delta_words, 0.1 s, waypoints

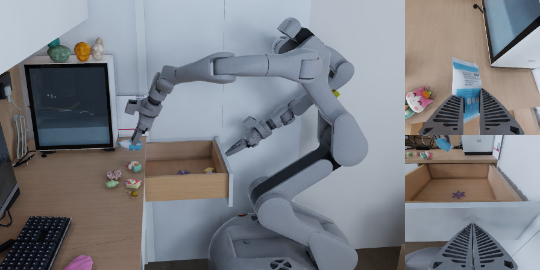R 126 822 1988, -81 57 -8, -10 1 100, 0. L -309 697 1797, -44 87 21, -4 -25 97, 33. Camera 768, 0 34 94, 100 0 0

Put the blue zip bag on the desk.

R right 0 tipaway 0 L left 16 down 26 near 7 tipaway 0 close 33
